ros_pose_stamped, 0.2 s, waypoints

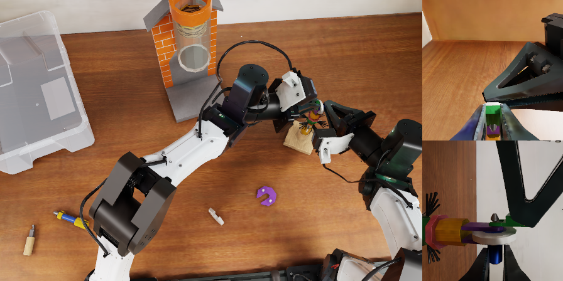R 359 -266 190, 88 41 -24, 26 1 97, 10. L 360 -223 212, 11 -97 -22, -99 -11 -1, 12. Camera 23 29 893, 37 -3 -93, -8 -100 0
right_pose: {position: {x: 0.3588, y: -0.2660, z: 0.1899}, orientation: {x: 0.456, y: 0.643, z: 0.534, w: 0.305}}
right_gripper: {position: 0.0102}
left_pose: {position: {x: 0.3604, y: -0.2228, z: 0.2115}, orientation: {x: 0.581, y: -0.522, z: 0.467, w: 0.414}}
left_gripper: {position: 0.0117}

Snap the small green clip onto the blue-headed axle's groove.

right_pose: {position: {x: 0.3588, y: -0.2659, z: 0.1899}, orientation: {x: 0.455, y: 0.644, z: 0.534, w: 0.305}}
right_gripper: {position: 0.0000}
left_pose: {position: {x: 0.3603, y: -0.2228, z: 0.2008}, orientation: {x: 0.588, y: -0.523, z: 0.458, w: 0.413}}
left_gripper: {position: 0.0000}
